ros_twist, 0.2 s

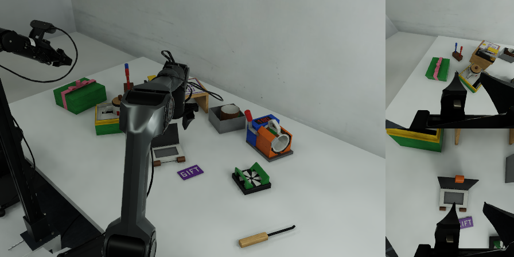R 383 -14 107, 16 25 -96, 90 -44 4, 62. L 250 359 262, 80 21 -57, 24 -97 -2, 49. Camera -274 -748 738, 60 59 -54, 70 -71 -1

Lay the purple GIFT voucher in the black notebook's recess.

right_twist: {linear: {x: -0.046, y: -0.206, z: -0.112}, angular: {x: -0.31, y: 0.19, z: 0.38}}
right_gripper: {position: 0.085}
left_twist: {linear: {x: 0.000, y: 0.000, z: 0.000}, angular: {x: 0.00, y: 0.00, z: 0.00}}
left_gripper: {position: 0.050}
